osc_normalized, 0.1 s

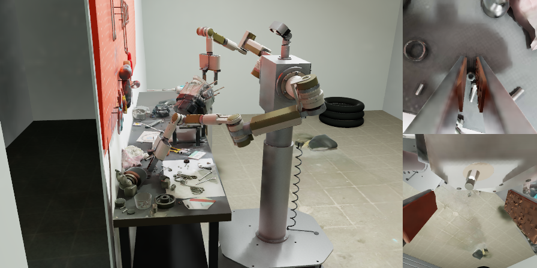R 308 -480 360, -2 -2 -100, 66 -75 0, 84. L 681 13 17, 47 10 -88, 21 -98 0, 10. Camera 609 1837 867, -10 -93 -34, -99 11 0

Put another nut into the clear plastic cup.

[0.000, 0.000, 0.000, 0.000, 0.000, 0.000, -1.00, -0.002, -0.012, 0.006, 0.002, -0.002, -0.005, 0.94]
